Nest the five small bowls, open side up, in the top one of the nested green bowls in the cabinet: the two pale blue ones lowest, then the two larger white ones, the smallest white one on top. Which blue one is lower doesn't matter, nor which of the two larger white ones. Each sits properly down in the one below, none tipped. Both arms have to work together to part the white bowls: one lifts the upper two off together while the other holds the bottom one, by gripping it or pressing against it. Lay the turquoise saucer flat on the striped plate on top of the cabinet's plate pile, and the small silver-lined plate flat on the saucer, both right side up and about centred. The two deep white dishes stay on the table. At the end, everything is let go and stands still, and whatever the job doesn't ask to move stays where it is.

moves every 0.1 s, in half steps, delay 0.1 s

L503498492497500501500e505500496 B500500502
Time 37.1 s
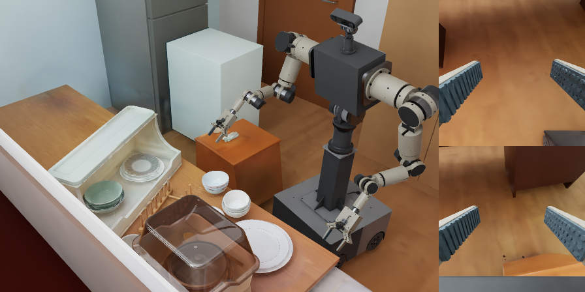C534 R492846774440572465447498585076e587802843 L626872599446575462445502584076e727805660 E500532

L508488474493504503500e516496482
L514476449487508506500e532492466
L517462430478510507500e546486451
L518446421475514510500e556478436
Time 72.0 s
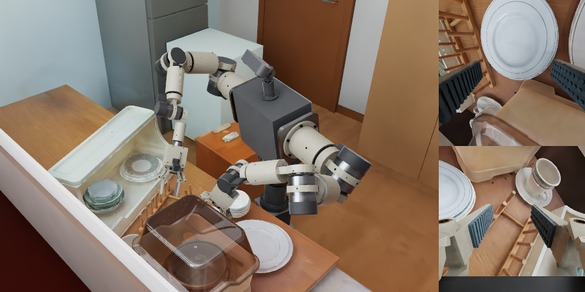C534 R457779579486573433409464480049e458684683 L495790562464590526573544448076e562691498 E492556

R511496500e499498502
hold
hold
hold
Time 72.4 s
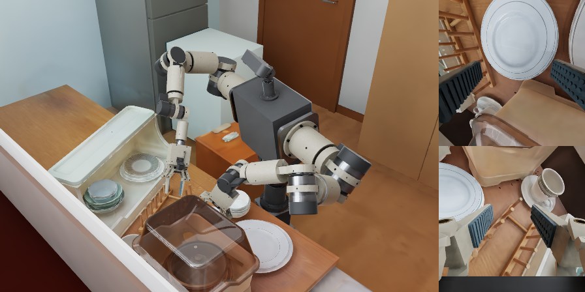C534 R460779579488572432410463476049e458683684 L495790562464590526573544448076e562691498 E492556

hold
R503500499499496502500e498502499
R507504498498486510500e501502498
R512510498499474519500e504500495
R520514497498462527500e507500492
R525520501496454533500e510500491
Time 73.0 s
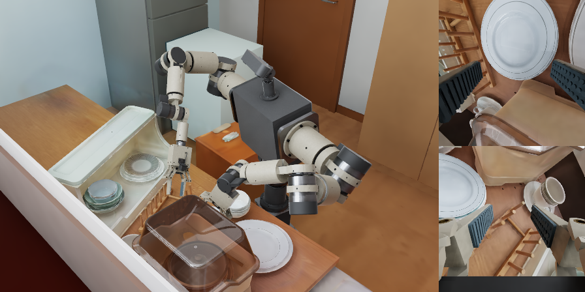C534 R462780578491570429419453464049e458683683 L495790562464590526573544448076e562691498 E492556

R532522506494448536500e511500489
R538524513493446538500e513500488
R544526520493442538500e513500490
R543528528494442536500e511502489
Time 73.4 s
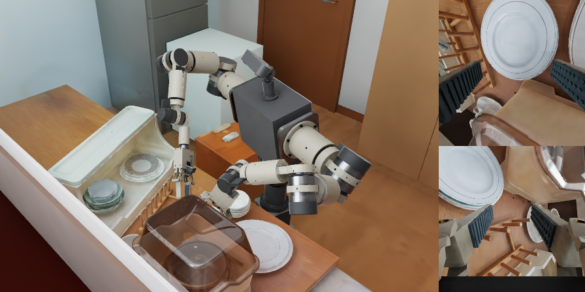C534 R470784580503565424457433440049e461683681 L495790562464590526573544448076e562691498 E492556

R545526533493444534500e512502492
R542524536492448531500e510502491
R537520536492454527500e509502493
R532516534494462521500e507500494
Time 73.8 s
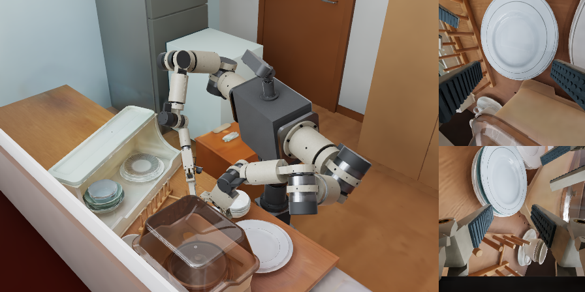C534 R480790587518563425502423436049e463684679 L495790562464590526573544448076e562691498 E492556

R521512528496474516500e506500496
R513506516496486509500e503500497
R504502506499494504500e501502498
hold
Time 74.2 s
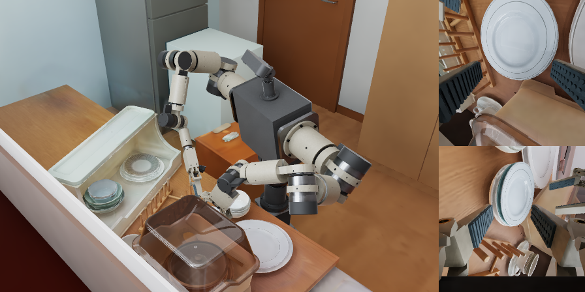C534 R484792592525563427520422440049e464684679 L495790562464590526573544448076e562691498 E492556

hold
hold
hold
R501502498 L501502498500500500464
